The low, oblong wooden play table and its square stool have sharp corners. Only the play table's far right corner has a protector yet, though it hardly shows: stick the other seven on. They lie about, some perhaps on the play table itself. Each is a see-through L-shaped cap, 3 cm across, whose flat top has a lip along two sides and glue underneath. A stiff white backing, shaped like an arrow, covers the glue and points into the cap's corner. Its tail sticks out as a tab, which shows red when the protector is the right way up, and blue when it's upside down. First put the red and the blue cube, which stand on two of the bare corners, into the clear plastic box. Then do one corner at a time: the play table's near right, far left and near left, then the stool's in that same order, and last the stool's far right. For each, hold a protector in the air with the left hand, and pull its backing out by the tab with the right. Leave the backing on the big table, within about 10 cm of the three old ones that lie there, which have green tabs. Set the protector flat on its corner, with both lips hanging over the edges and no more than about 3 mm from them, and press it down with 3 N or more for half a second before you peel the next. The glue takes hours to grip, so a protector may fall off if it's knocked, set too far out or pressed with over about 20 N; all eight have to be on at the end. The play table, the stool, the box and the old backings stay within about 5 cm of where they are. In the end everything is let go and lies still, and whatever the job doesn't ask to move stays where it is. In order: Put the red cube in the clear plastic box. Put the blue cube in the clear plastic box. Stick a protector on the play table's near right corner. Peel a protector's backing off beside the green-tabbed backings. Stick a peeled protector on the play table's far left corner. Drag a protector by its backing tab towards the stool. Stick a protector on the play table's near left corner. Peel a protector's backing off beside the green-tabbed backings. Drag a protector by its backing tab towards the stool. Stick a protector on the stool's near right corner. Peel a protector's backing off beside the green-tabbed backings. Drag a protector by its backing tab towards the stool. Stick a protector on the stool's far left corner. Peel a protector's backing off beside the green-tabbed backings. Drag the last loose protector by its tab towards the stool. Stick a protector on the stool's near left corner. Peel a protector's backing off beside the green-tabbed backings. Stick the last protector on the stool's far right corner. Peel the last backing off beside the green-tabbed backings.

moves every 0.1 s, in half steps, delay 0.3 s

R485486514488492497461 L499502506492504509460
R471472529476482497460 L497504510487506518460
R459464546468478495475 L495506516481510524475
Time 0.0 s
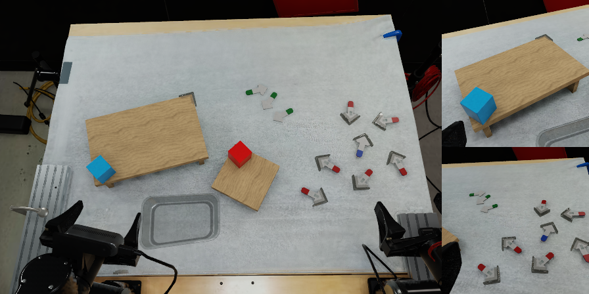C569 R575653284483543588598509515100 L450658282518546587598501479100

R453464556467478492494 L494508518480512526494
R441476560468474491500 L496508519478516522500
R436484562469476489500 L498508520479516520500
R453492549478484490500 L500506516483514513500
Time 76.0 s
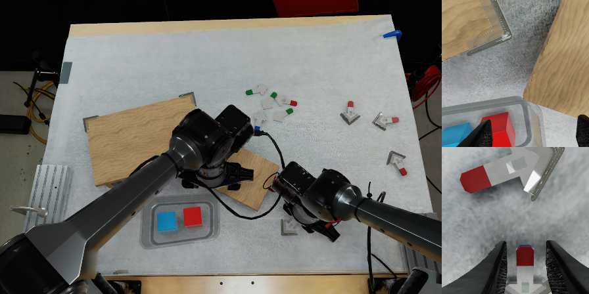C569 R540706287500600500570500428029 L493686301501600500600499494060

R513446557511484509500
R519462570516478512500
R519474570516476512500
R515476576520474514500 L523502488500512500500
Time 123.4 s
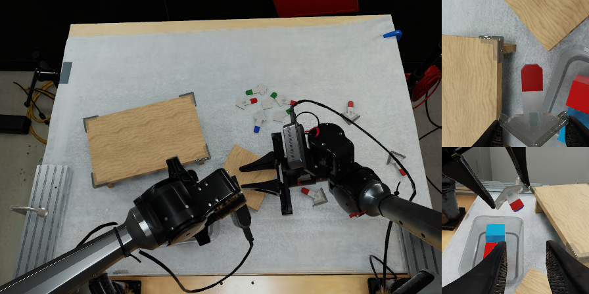C569 R506671299402520492490494599029 L483671294492590544535544417044

R461496495539474521500
R462498494532476517500
R463500492524480514500
R466502494515486509500
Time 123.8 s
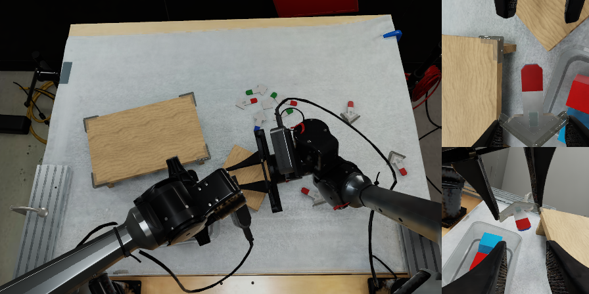C569 R500670299403512481478471593029 L483671294492590544535544417044

R476502497510490506500
R480502498507492504500
R482504499503494502500
R480504498500494500500
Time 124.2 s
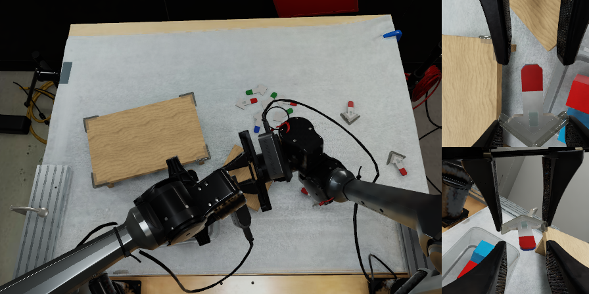C569 R495670297404508472471457586029 L483671294492590544535544417044

R480504498
R482504499500496500500
R487506502
R491506504
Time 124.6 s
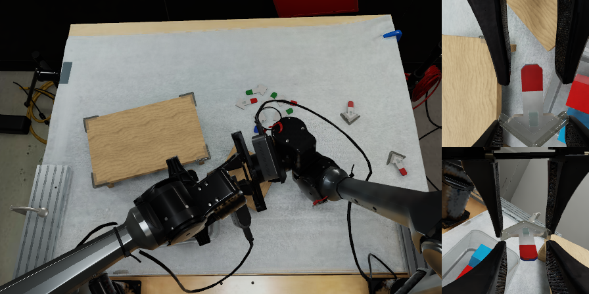C569 R492670296405508469469455584029 L483671294492590544535544417044

R495506504
R495504504
R495504504
R495504504
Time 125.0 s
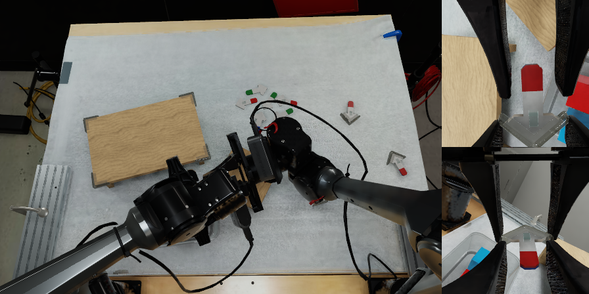C569 R490670295406508467467455583029 L483671294492590544535544417044

R497504505
R498502503
hold
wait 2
R501502503500500500472 L502502501
